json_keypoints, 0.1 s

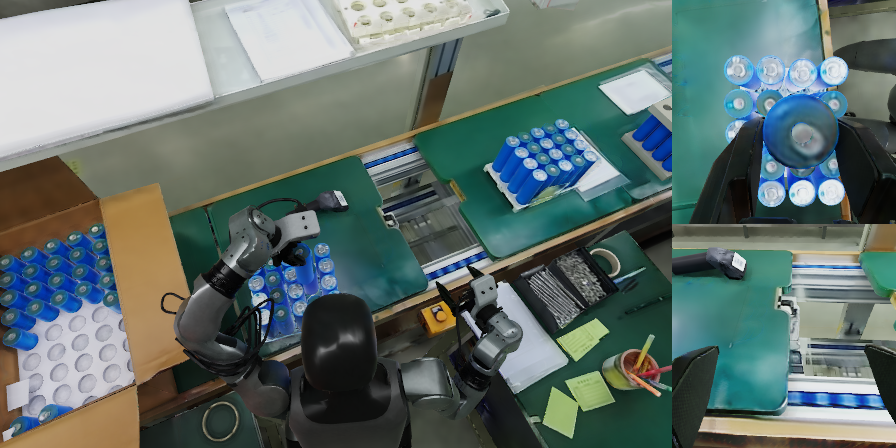R 238 -275 156, 88 38 -28, 38 -92 -3, 82. L 260 76 297, 6 -45 -89, -98 -17 2, 38. Camera -89 18 1059, 48 -2 -88, -7 -100 -1
{"right": {"points": [132.3, -319.9, 190.0, 218.8, -227.8, 158.0, 257.8, -321.7, 154.6]}, "left": {"points": [253.1, 129.5, 404.1, 231.5, 70.5, 297.7, 289.0, 80.7, 296.5]}}

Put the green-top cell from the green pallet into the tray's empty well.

{"right": {"points": [132.3, -319.9, 190.1, 218.8, -227.9, 158.1, 257.8, -321.9, 154.7]}, "left": {"points": [246.5, 122.7, 407.5, 230.8, 65.5, 301.2, 272.3, 70.3, 300.7]}}
